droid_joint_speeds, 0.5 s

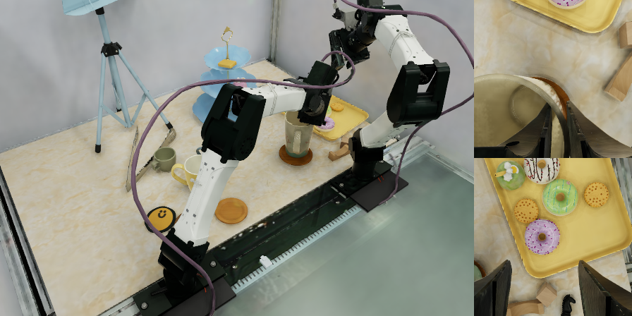R joints -31 54 66 -57 -12 -12, 228 -406 244, 68 -18 -71, -25 -97 0, 52. L joints -77 125 107 -23 -14 -10, 169 -256 132, 40 -67 -63, -86 -51 -1, 11. Camera -439 467 797, 61 -44 -66, -59 -81 0

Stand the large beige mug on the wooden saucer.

[0.00, 0.00, 0.00, 0.00, 0.00, 0.00, 0.42, -0.01, 0.00, 0.00, 0.00, -0.01, 0.00, 0.60]
